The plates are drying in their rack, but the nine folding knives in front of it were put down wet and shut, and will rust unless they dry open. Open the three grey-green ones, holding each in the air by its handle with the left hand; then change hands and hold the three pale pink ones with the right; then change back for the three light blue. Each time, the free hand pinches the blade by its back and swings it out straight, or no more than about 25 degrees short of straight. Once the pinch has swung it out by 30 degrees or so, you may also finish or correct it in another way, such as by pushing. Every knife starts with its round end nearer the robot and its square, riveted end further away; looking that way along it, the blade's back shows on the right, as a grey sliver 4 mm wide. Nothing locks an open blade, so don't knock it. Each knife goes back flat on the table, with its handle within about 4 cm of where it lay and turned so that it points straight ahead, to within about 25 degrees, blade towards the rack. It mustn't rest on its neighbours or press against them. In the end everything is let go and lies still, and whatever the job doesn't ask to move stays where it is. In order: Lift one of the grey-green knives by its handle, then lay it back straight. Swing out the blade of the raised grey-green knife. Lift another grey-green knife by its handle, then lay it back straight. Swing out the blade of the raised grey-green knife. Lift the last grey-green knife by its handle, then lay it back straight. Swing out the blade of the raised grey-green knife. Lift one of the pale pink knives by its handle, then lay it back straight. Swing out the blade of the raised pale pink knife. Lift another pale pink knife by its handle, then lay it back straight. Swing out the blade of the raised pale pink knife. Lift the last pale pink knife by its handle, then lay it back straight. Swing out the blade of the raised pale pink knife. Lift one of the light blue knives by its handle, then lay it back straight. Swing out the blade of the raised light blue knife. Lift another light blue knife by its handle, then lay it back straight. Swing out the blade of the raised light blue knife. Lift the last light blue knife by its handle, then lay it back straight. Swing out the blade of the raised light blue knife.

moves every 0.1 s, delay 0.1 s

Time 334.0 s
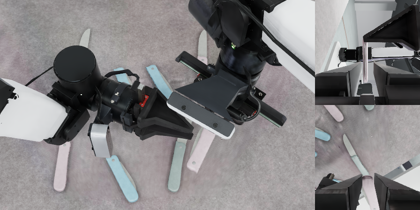C565 R526648310491598485578498438019 L516646304590497456497400501019

R498499499 L499504499
R498500499 L499504499
R498500499 L499504500
R498500499 L500503500
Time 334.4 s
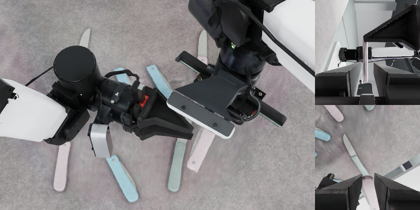C565 R526648310491598485578498438019 L516647304590497456497400502019

R498499498 L499503500
R498499499 L499504499
R499500499 L499504499
L500503500
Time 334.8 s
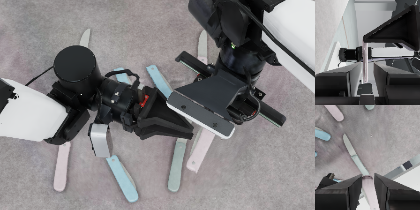C565 R526648310491598485578498438019 L516647304590497456497400502019

L500503500
L499503500
L499504499
L499504499
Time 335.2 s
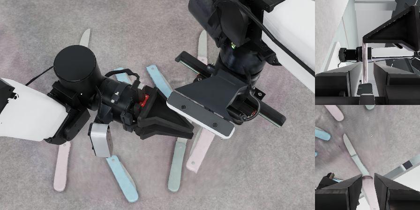C565 R526648310490598484578498438019 L516646304590497456497400501019

L499503500
L500503500
L500503500
L499504500
L499504499
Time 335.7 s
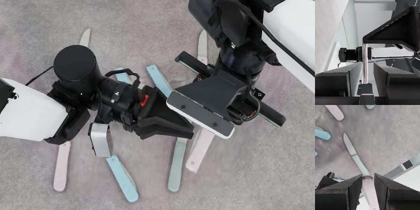C565 R526648310490598484578498438019 L516646304590497456497400501019

L501504498
L504504498499500501500
L505504498
L506505498
L504505499
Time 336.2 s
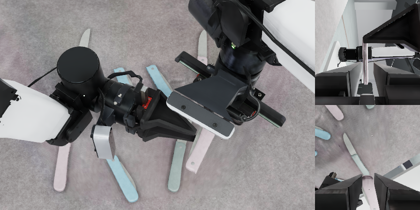C565 R526648310490598484578498438019 L518646303590497456497400501019

L503505499
L501505501
L501505501
L500505501
